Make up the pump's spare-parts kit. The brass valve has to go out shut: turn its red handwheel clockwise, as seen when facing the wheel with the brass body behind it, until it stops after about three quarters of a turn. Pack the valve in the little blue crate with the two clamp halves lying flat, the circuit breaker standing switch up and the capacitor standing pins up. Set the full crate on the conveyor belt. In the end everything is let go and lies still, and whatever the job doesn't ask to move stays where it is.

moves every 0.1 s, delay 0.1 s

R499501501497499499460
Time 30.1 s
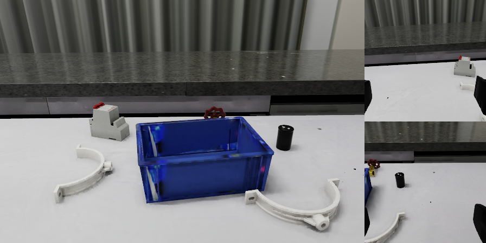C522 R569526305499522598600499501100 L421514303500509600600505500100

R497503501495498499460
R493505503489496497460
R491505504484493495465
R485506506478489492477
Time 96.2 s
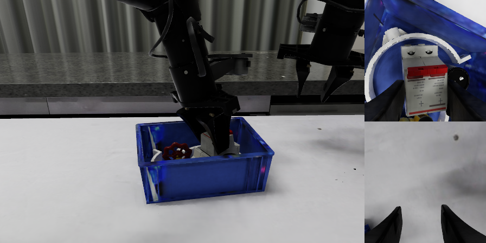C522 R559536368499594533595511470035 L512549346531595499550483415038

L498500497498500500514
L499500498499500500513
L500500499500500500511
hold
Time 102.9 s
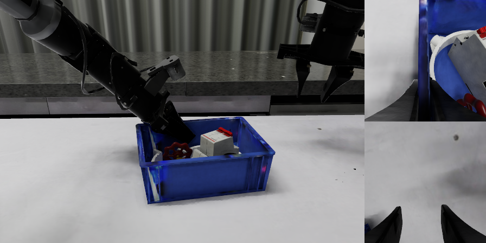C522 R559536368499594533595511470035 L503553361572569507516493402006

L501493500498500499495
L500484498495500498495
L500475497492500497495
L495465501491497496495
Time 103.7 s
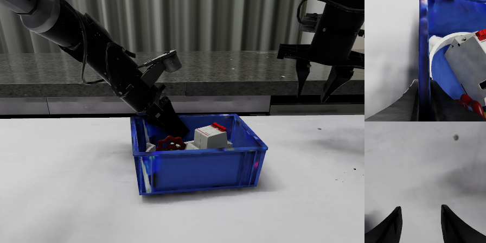C522 R559536368499594533595511470035 L499550363569572502520484403006

L483438523499485492495
L488441517500487492495
L492445513500489492495
L497452508500493492495
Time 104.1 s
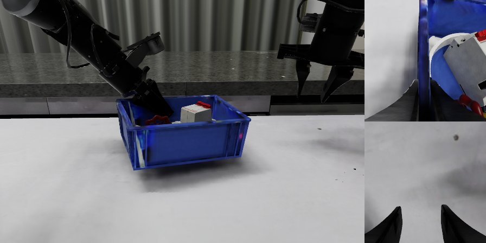C522 R559536368499594533595511470035 L492543370568573511533483407006

L500457505501495492495
L502459503501496492496
L503461502501496492495
L503461502501497492495
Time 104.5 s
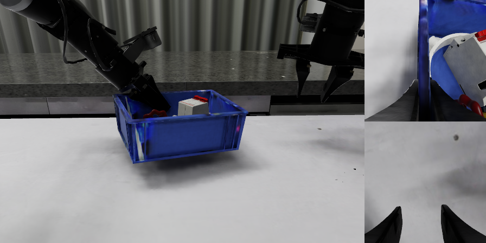C522 R559536368499594533595511470035 L491542371568573512535483408006

L503461502501497492496
L503466502501497493495
L503476502501497495496
L503488502500498497495
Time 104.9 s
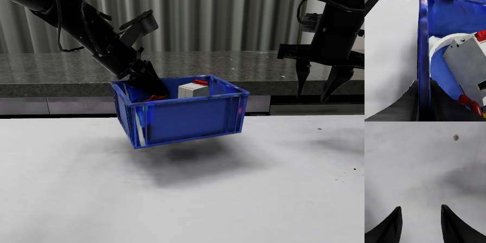C522 R559536368499594533595511470035 L491534371571569514536482409006

L502497501
L500502501
L500503501
L500503501
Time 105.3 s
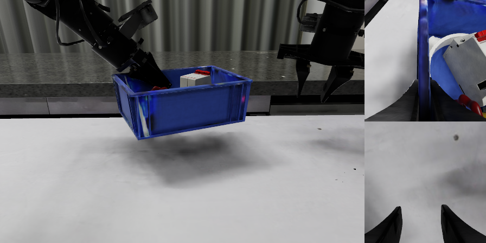C522 R559536368499594533595511470035 L492531371572568515537481409006

L500503501
L500503501
L500503501
L500502500
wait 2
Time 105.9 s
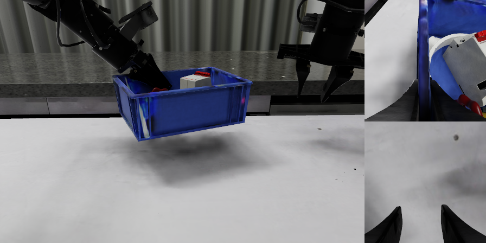C522 R559536368499594533595511470035 L492532372572568515537481409006

hold
L498498502
L496496504500498500495
L491491509501495500496
L486488513501493500495
L480481519502489500495
L475474524503486500495
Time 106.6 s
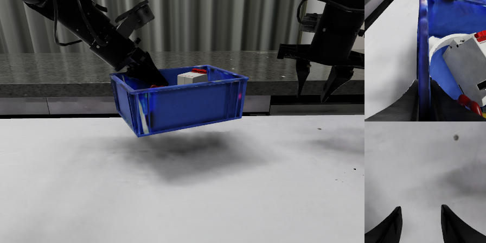C522 R559536368499594533595511470035 L490531374571568517541479411006

L472470527503484500495
L471469528504483501495
L470469529504482501495
L470470530504481501495
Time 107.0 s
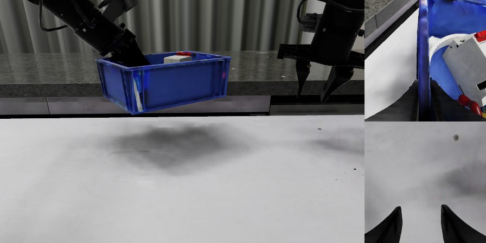C522 R559536368499594533595511470035 L482525380568568527554478419006

L469472531504480500495
L467472532505479500496
L465473533506478501496
L464472535507477501496
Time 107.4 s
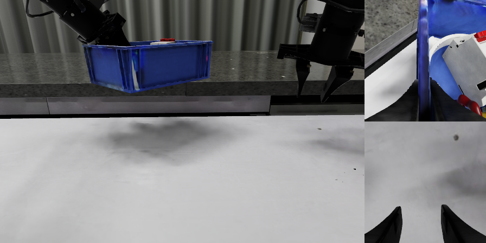C522 R559536368499594533595511470035 L473520387561569538568477431006

L462473536507476502496
L461473538508476502495
L460476539508475502495
L458480540509474502495
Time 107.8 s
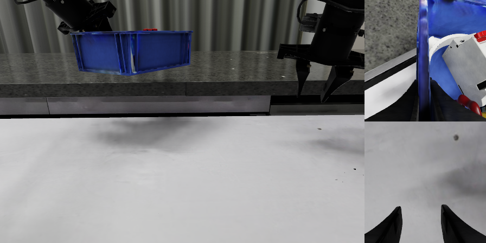C522 R559536368499594533595511470035 L463515394551571549582477448006

L457484541509473502496
L455485542510473503495
L454484542511473503496
L453483542512473503495
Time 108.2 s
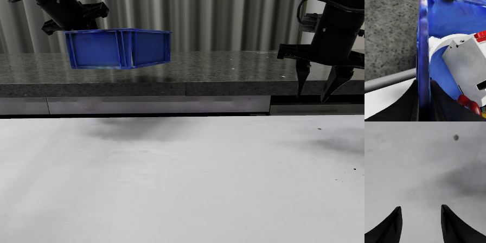C522 R559536368499594533595511470035 L453517402537574557593476470006

L453482541514473504495
L453481541515473505495
L453481539515474506495
L453480538516475506495
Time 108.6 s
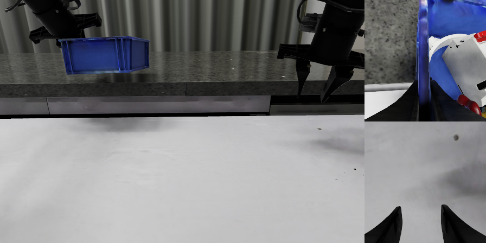C522 R559536368499594533595511470035 L442522408520576562597477497006

L455479535516476507495
L456478532516478508495
L461477529516481509495
L464481525515484509495
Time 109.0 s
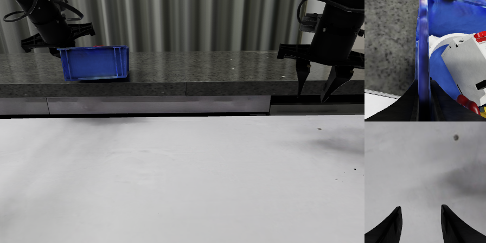C522 R559536368499594533595511470035 L431526415501576565595478524006

L471486521514489509495
L476491519512493510495
L481496517511496510495
L483501515510498511495
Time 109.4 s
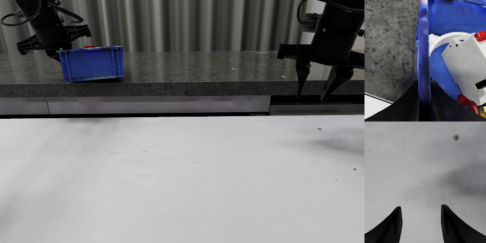C522 R559536368499594533595511470035 L428527416495575566592477533006

L484506514509500511495
L485510511508500510495
L486508510506500510495
L486506509505500510495
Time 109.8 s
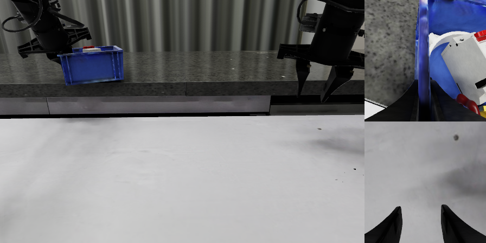C522 R559536368499594533595511470035 L427528418493572569591477533006

L486505509504501510495
L487505509504501510495
L486505509504501510495
L486505509504501510495
L487505508504501509495
L489503506504501508495
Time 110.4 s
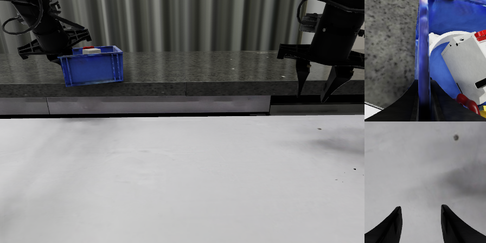C522 R559536368499594533595511470035 L427529419492570571592478533006

L491501504502500506495
L493501502501500505495
L494500501501501505495
L494501501500501504495
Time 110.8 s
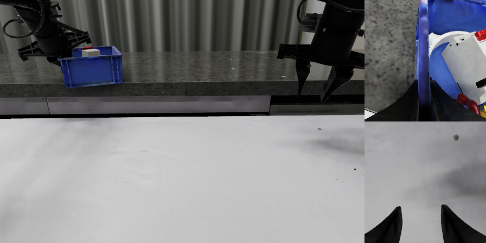C522 R559536368499594533595511470035 L426529420490568572592479533006

L495501501500501503495
L496501500
L496501500
L496501500
L497501500
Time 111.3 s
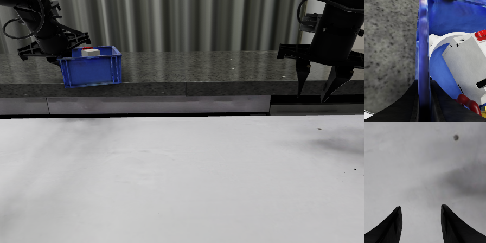C522 R559536368499594533595511470035 L425529420489568573592480532006

L497501499
L498501499
hold
hold
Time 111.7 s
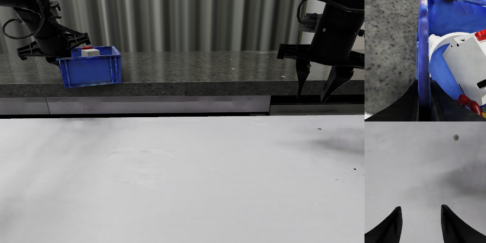C522 R559536368499594533595511470035 L425529420489567573593481532006

hold
L499501499499500500519
L499500499499500500519
L500500499499499500514
L508498499
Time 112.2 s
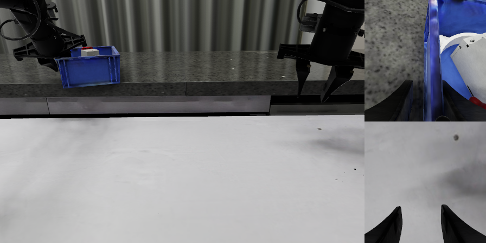C522 R559536368499594533595511470035 L422530420487568572593483532023

L509497500
L509497500
L508498500
L507491496499501502500
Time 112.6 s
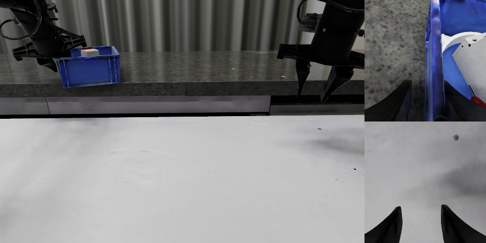C522 R559536368499594533595511470035 L422530420486568572593484533024

L506485492498500506500
L507477485497500508500
L508467482498499509500
L512455473500499507500
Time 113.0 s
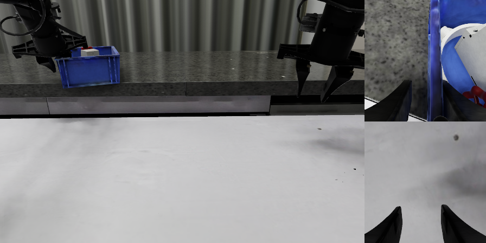C522 R559536368499594533595511470035 L423529417482571568594491534024

L515451465501500504500
L528462463505498506500
L538474464508495508500
L548489471513496510500
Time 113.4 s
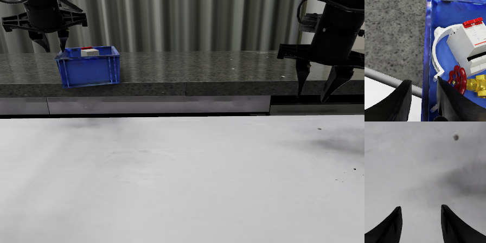C522 R559536368499594533595511470035 L428516405475569568593497537024

L552499477517499511500
L545512482517503510500
L538521485516505508500
L523532491511505506526
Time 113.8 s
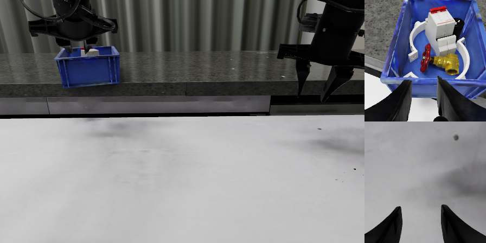C522 R559536368499594533595511470035 L445517397469555578593499538024

L509540496507502505526
L495532508503500504514
L486526517501498505500
L482514520500497506500
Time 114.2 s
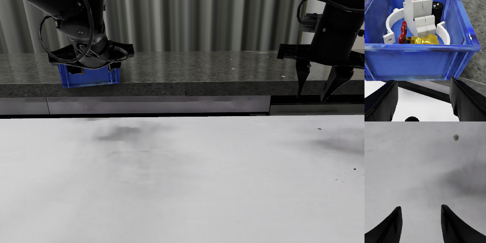C522 R559536368499594533595511470035 L452528397475549584595495532050

L479504521501496506500
L480498519501496506500
L481498516500497506500
L481499518499496506500
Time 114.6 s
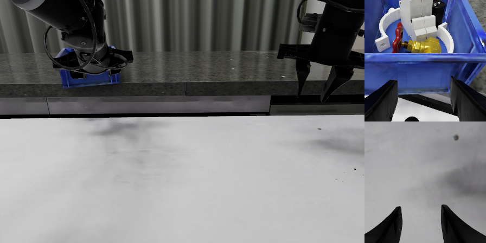C522 R559536368499594533595511470035 L449530404475548584595495531050

L480499521499496506500
L477499526499496505500
L475498527499496505500
L473498528499496505500
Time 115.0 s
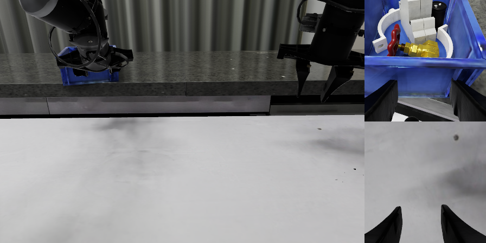C522 R559536368499594533595511470035 L448531411475548584595496531050

L473497528499496505500
L474497525500497505500
L476497522500498505500
L479496513500498504500
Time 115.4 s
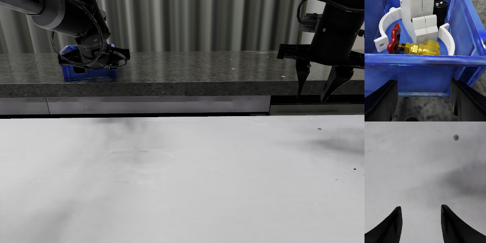C522 R559536368499594533595511470035 L444532421474548584595496532050

L483496506500497504500
L486495501500497503500
L488494500500497503500
L488494500500497503500
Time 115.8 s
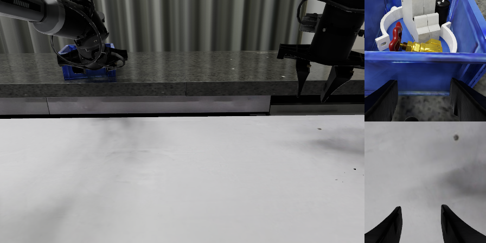C522 R559536368499594533595511470035 L443532423473548584595497532050

L488494500500497503500
L489494500500498503500
L491495500
L494495500
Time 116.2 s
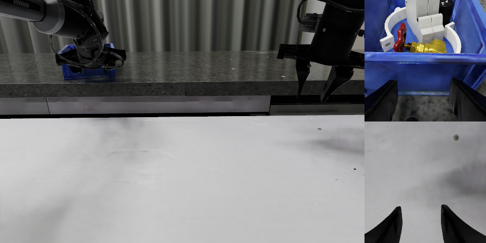C522 R559536368499594533595511470035 L441532423471548583594499533050

L496496500
L498496500
L500497500
L500497500
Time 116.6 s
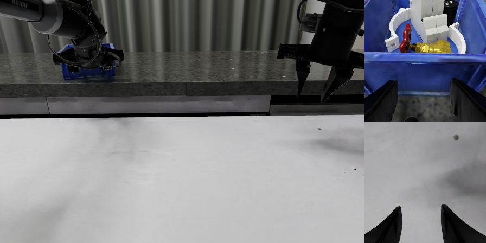C522 R559536368499594533595511470035 L440532423470548583594500534050

L501497500
L501498500
L501498500
L501498500
L501498500
hold
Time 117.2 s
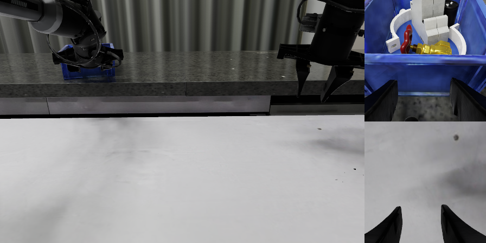C522 R559536368499594533595511470035 L439531423470547583594500534050

hold
hold
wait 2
L503491496
L504482491
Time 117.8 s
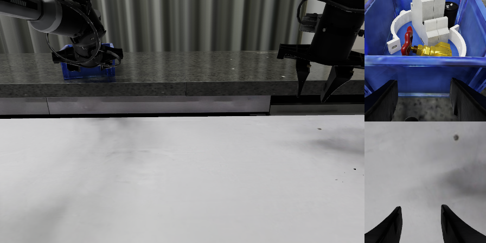C522 R559536368499594533595511470035 L439531423470547583594500534050

L507466483
L511456477
L513462478
L514467482
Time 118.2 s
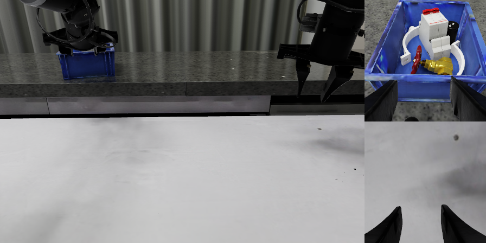C522 R559536368499594533595511470035 L438518419468546583593500536050

L514489489
L512506494496502500500
L511514497496501500500
L510515498497502500500
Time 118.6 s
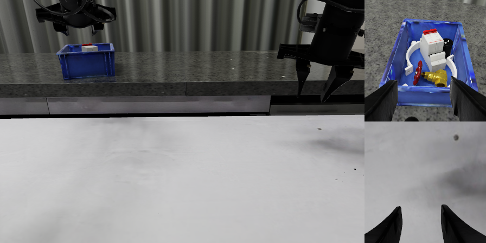C522 R559536368499594533595511470035 L439509415468545584593499536050

L511513499498502499500
L511512500
L511508501
L508507501
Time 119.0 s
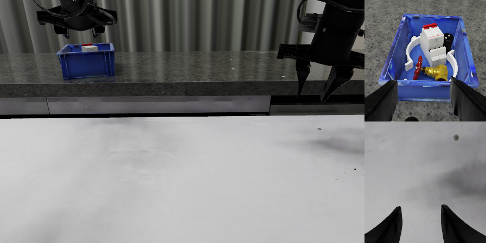C522 R559536368499594533595511470035 L440510415468546583594500535050

L505506501
L502505501
L500504501
L500503501
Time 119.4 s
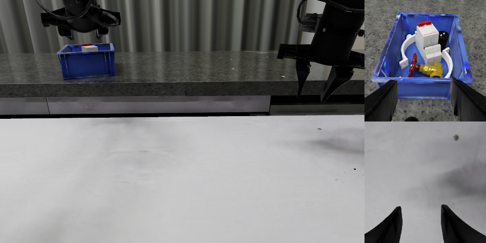C522 R559536368499594533595511470035 L442511415470547583594500534050

hold
hold
L499498500
L499498500
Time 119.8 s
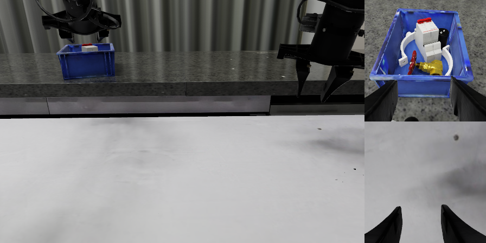C522 R559536368499594533595511470035 L442512415470547583594500534050

L499498500
L499498500
L499498500
hold
